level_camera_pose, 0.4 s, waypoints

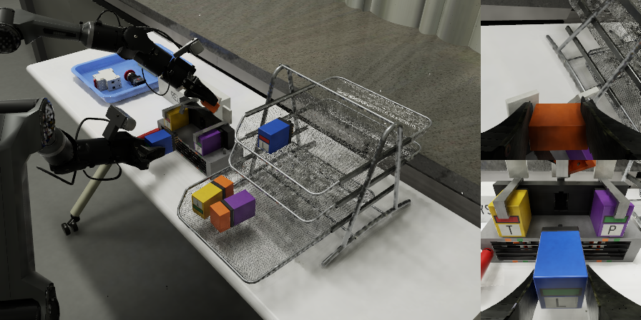R -194 639 887, 74 32 59, 63 -3 -78, 36. L -64 558 968, 80 59 -9, 17 -38 -91, 45. Camera 704, 0 61 79, 100 -1 0
R452660472574532559563497422036 L484639492580559491517462409045

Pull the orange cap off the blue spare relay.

R453656472575530559563499422020 L484639492580559491518462409030
